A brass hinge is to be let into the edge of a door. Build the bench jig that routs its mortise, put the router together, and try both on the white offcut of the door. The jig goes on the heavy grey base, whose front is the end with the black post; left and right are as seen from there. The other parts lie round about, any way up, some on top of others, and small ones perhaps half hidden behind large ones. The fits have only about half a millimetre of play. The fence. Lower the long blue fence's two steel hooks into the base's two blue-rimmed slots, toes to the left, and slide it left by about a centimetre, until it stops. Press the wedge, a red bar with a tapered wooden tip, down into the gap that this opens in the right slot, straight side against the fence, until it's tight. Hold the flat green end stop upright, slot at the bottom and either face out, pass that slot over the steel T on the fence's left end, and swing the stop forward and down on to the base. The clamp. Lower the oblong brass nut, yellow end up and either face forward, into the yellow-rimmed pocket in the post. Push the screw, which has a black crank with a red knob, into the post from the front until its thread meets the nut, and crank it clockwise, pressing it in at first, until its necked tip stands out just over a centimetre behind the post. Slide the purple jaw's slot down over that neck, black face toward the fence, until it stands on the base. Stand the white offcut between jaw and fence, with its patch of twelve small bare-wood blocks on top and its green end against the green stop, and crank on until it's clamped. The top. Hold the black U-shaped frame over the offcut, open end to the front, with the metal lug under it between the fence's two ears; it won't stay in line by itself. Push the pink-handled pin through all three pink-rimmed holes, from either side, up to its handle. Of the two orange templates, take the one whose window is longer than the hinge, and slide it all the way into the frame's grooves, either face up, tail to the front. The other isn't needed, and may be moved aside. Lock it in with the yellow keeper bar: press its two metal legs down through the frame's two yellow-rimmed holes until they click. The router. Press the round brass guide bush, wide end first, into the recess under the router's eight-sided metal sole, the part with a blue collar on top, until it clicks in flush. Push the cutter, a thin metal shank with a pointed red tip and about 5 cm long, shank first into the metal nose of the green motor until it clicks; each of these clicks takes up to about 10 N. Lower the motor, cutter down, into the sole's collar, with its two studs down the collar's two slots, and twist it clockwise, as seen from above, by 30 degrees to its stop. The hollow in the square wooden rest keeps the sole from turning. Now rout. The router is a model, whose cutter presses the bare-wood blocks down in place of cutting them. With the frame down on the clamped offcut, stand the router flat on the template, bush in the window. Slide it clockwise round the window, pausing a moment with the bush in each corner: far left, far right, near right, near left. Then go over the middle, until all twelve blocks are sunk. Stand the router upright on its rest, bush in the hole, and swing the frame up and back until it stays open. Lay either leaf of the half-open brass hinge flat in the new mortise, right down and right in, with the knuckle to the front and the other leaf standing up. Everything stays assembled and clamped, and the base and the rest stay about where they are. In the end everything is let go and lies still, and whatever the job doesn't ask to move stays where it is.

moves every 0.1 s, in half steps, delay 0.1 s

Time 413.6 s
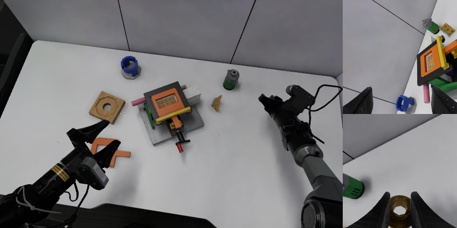C568 R580692341512567574582535455019 L461656303561523576528584453060

R448458491496512527490 L524484496523516516500
R437456488496510527490 L525482494523516516500
R431456485494508527490 L525482494523516516500
R433458485494508525490 L525484494523516514500
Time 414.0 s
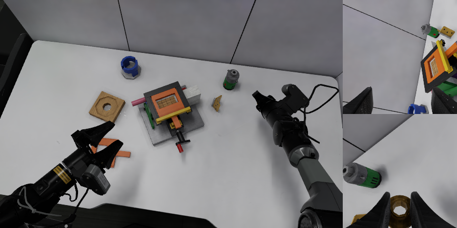C568 R570688338507572569571545446019 L464654301566519573516591462060

R430458483494508527490 L525484492523516514500
R428456480493508530490 L527484489525516514500
R427456478493506530490 L527484489525516516500
R425456474493504530490 L525486490525516514500
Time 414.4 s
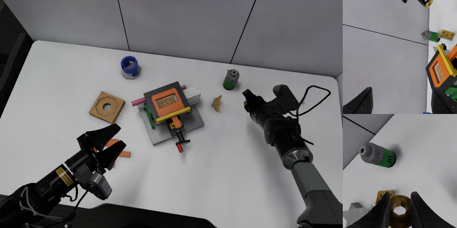C568 R558684334499577564561551440019 L467652299571516569505596472060

R422456471493504530490 L524486488525518514500
R420456469491502530490 L526486487525518514500
R446464481495502521490 L519490493516512510500
R446462479495500521490 L519490493516510510500
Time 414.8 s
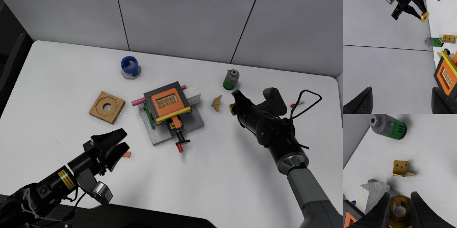C568 R546680329488580559551556435019 L471650296576514564494599485060

R441460473493500521490 L519490493518512511500
R427456466490498526490 L522490488522516512500
R443460475493498519490 L521492490518512509500
R445460473493498519490 L521492490518512509500
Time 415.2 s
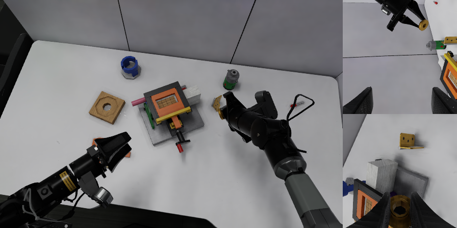C568 R536677324478581554544558431019 L473649294579512560488599495060

R440458468493498521490 L519492491518512511500
R430454459490496526490 L522490486522516512500
R446460469493496519490 L520492488518514509500
R448460466493496519490 L518494487518514509500
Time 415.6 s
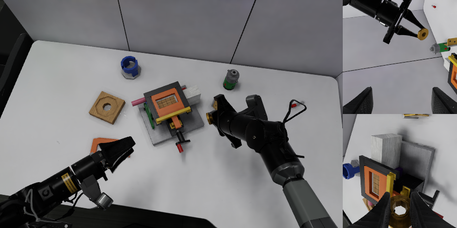C568 R526673318468581549538558428019 L475648291583512555482598506060

R445456463491494520490 L518494487520514509500
R433452454490494524490 L522494484522514510500
R449458464493494517490 L518494489518512509500
R449458462493494517490 L518494487518512509500
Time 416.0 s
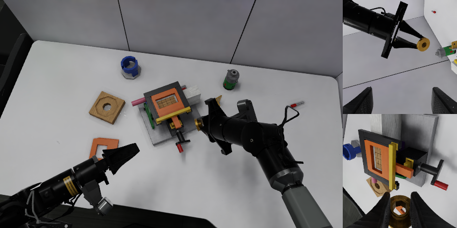C568 R517668312458580542533557425019 L478647288586511550478596518060

R448454456491492520490 L518496485518514509500
R438450448488490522490 L519496481522516510500
R453456459491492518490 L518496485517512507500
R454456457491492518490 L518496485518514509500
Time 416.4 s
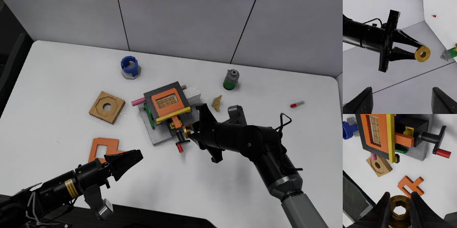C568 R509664305449578535531555422019 L479647285589511545474592529060

R453452451491492520490 L519498483520514509500
R448448444489490520490 L519498481520516511500
R458456454493490517490 L516498485517512507500
R465460459492490513490 L511498494509508505500
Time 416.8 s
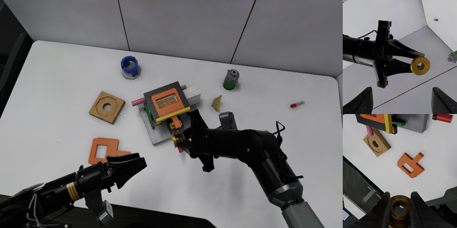C568 R502658297440575528529552420019 L481647282591511539472587541060

R470462465494492513490 L508498499504504501500
R474464466494492511490 L507500503
R477466469496494511490 L507498503
R481468473497494509490 L507500505
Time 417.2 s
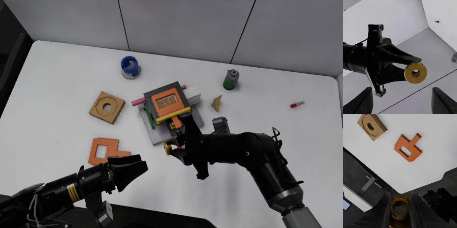C568 R497655292435573521529550418019 L482647281592511537472585544060

R484472478499494508490 L505500503
R486474480499496506490
R487474482499496506490
R487476482499496506490
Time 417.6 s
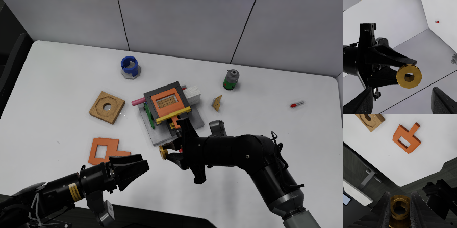C568 R495653289432571519529549418019 L483647281592511537472585544060

R487474482499496506490
R490478488501496506490
R494480491
R497482494
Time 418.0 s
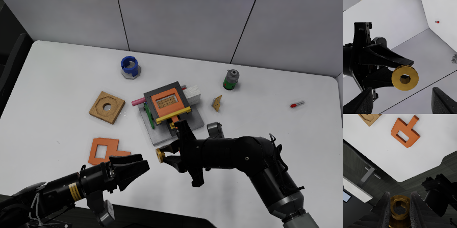C568 R493652287431570517528548417019 L483647281592511537472585544060

R497484494
R497484496
R497484496
R497488496
R500492498
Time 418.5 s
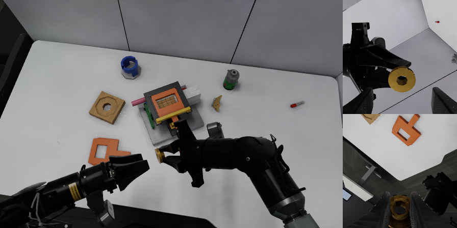C568 R493650286430569517528549417019 L483647282592511537472585544060

R500496498
hold
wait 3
L513498506
L526498510
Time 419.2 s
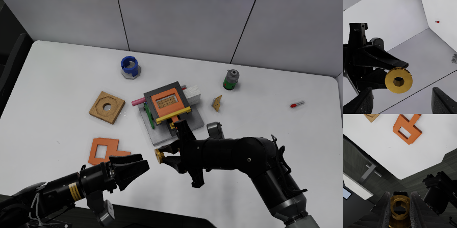C568 R493650286429569517529549418019 L483647282592511537472585544060

L524498508
L524500508
L521500507
L521500507
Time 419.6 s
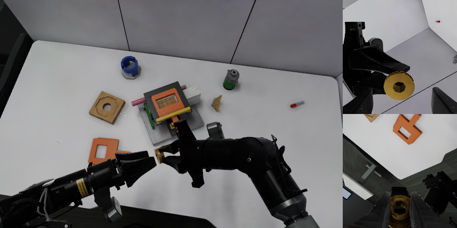C568 R493650286429569517529549418019 L487647283592511537472585544060

L519500505
L515500504
L514500502
L514500502
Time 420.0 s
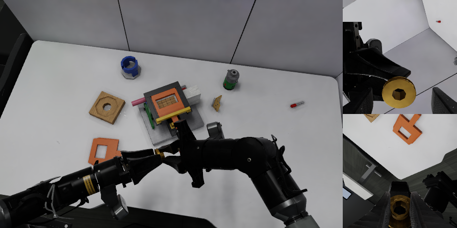C568 R493650286429569517529549418019 L490647285592511537472585544060

L512498502
L510498500
L508498501
L506500499
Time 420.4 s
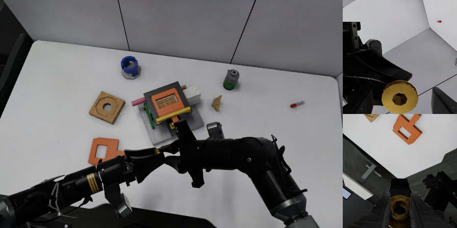C568 R493650286429569517529549418019 L492647285592511537472585544060

hold
hold
hold
hold
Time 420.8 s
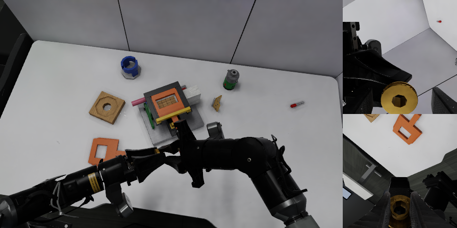C568 R493650286429569517529549418019 L492647286592511537472585544060

L500498498500502500460
L500498498500502500460
L500500500500502500460
L500502500500500500466
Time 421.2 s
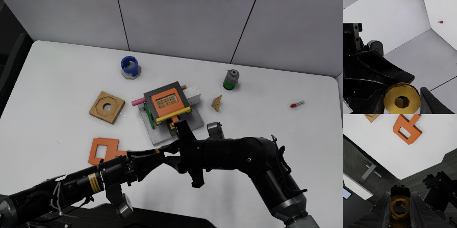C568 R493650286429569517529549418019 L492647285592511537473586544036

L500502500500500500466
L498502500500500500466
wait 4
R500500500500500500514
R500500500500500500513
R500500500500500500510
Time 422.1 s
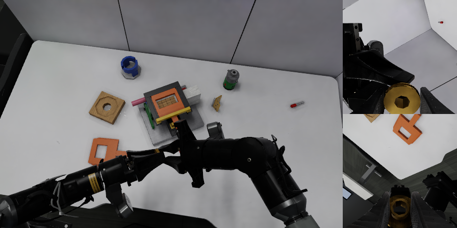C568 R493650286429569517529550418025 L492647285593511536473586544036

hold
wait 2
R516488497
R532474495
R550476496499506496500
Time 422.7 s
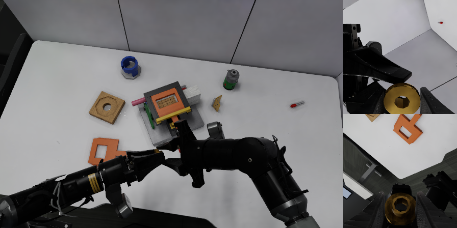C568 R494648286429568517529550418030 L492647285593511536473586544036

R561484500501510494500
R569512511502518488500 L502508524493492505490
R575538522505524483500 L502518548485484509490
R573554522503526481500 L502524562482480511490
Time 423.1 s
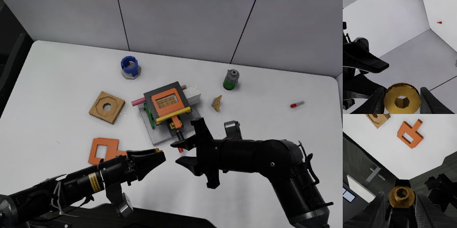C568 R502645286432570522526552418030 L492648286592512538471586542036

R575560524505528481500 L497526567477478510490
R577560524507528481500 L496528570475476510490
R577558522507526481500 L495526566475476510490
R578558519507526481500 L492526562475476510490
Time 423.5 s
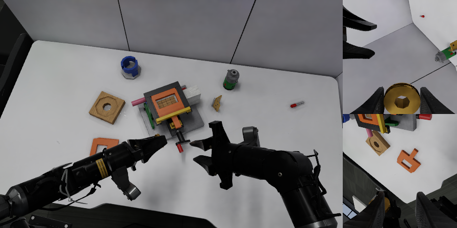C568 R513653289442575533520552417030 L492653297586522546462588528036

R582558515509526478500 L488528563475476510490
R581556511509526478500 L488528561475476508490
R584554506510524478500 L486530559475476508490
R588554503510524478500 L485530557477476508490
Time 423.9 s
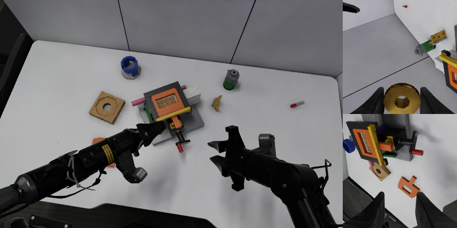C568 R525661291455578544514555418031 L491657307578533553455588512036

R585554502510524478500 L483528556477476508490
R559538500507516483500 L478534563473470509490
R535524500504508489500 L471538570467466508490
R518512501501504496500 L465544571465464508490
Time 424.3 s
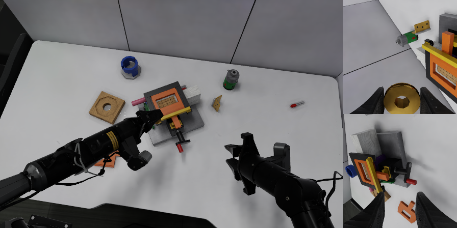C568 R535667291467579552511558419031 L488663317569544558450587493036

R512510500 L463546567465464508490
R510510500 L460546562465464508490
R508510499 L459546560465464508490
R506508499 L456546554465462506490
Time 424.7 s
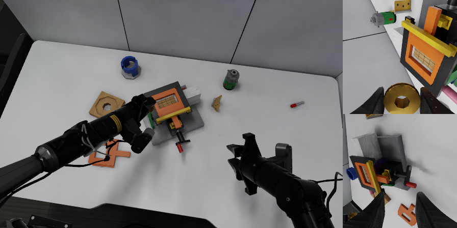C568 R536667291468579553511558419031 L482671328554558561451581468036

R504506499 L454546550465462506490
R502502500 L453544544464462504490
R502502500 L450544541465462506490
L451542535464462504490
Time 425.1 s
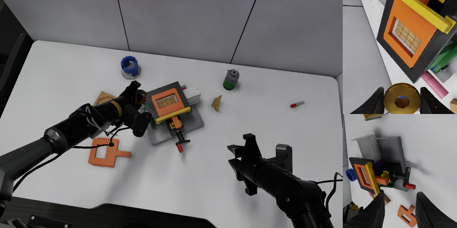C568 R537668291469579553510558419031 L475678337539570559458571444036

L450542531464462504490
L450542527464462504490
L449542523464462504490
L448542519464462502490
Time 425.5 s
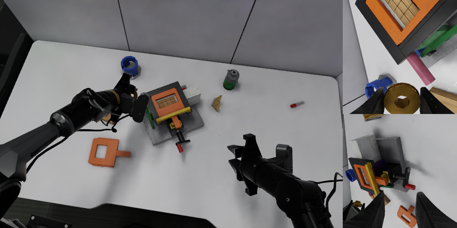C568 R537668291469579553511558419031 L466686343526581552470558424036

L450540515464462502490
L449538511466460502490
L450536506464460502490
L452534502464462502490
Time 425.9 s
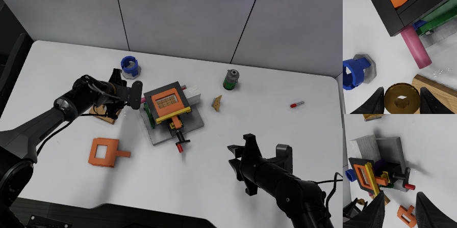C568 R537668291469579553511558419031 L458693347514590541488543410036

L451534498464462502490
L452532494464462502490
L452530492464462502490
L453528488464462502490
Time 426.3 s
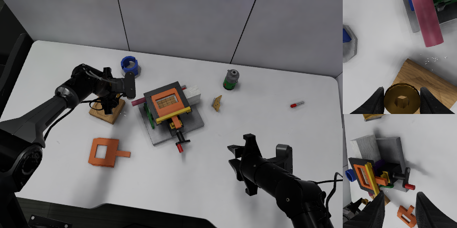C568 R537668291469579553511558419031 L450699349506596526508526404036

L455526485464462500490
L462528482467466499490
L471528483472474501490
L479524483476480500490
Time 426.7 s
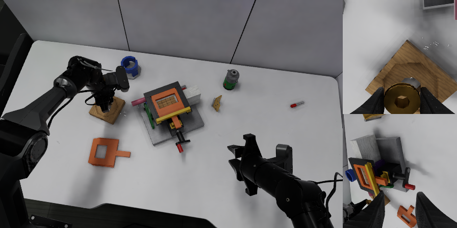C568 R537668291469579553511558419031 L442705348501599511528511405036

L489512486484490501490
L498510488490494500490
L502510489494498499490
L503512491
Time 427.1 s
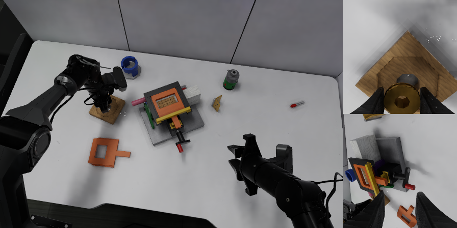C568 R537668291469579553511558419031 L440709348500600505534505406036

L503514491
L503514491
L503516491
L503512491
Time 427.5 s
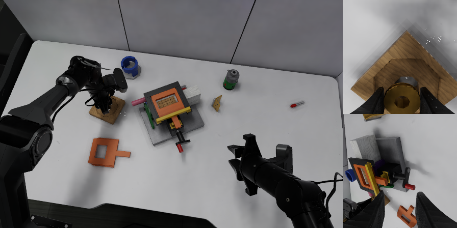C568 R537668291469579553511558419031 L440711347500600504534504406036

L503508491
L503502491
L503500491
L503500491
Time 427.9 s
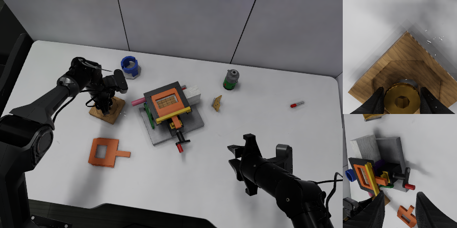C568 R537668291469579553511558419031 L440712347500600504534504406036

L503500491
L501500494
L501500494
L499498496
hold
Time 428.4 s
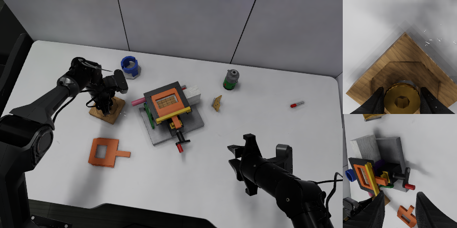C568 R537668291469579553511558419031 L440712347501600503535503406036

hold
L499502496
L499506492498502502490
L497508494
L500508498
L500508500
L500510502
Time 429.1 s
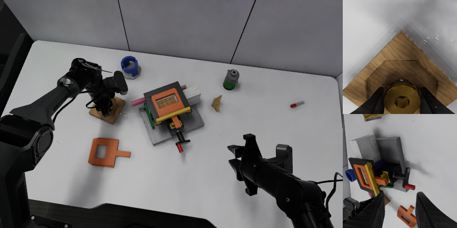C568 R537668291469579553511558419031 L440713346500600502535502406036

L500510502
L500508502
L501504504
L501504504
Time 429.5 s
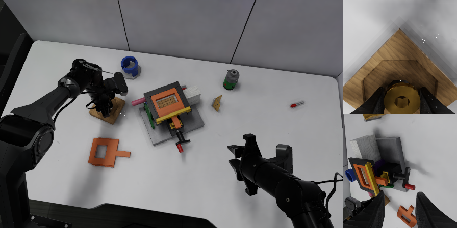C568 R537668291469579553511558419031 L440714345500600501535501406036

L501502504
L501502504
L501502504
hold
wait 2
